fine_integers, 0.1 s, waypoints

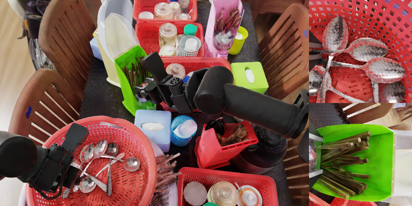R 581 -63 187, 69 34 -63, 45 -89 1, 45. L 355 229 134, 7 2 -100, -62 -78 -6, 12. Camera 142 35 880, 46 -14 -88, -30 -95 0
58060,-6283,18697,-26085,-6220,-12387,4507,35477,22903,13375,-29236,10214,-964,1199

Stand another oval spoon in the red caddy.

58055,-6279,18683,-26137,-6363,-12207,5368,36443,23436,13990,-29184,10101,-1091,0
